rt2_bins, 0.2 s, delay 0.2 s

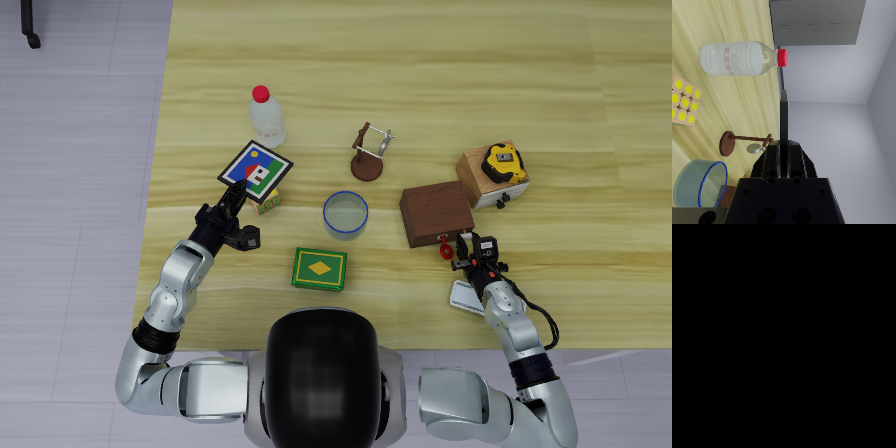R 293 -232 66, 89 19 -42, -21 98 0, 20. L 319 160 192, 91 -38 -17, 16 -7 98, 6. Camera -32 7 975, 35 0 -94, 4 -100 2

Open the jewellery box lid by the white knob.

0 134 129 142 128 122 128 234 128 128 128 128 128 128 255
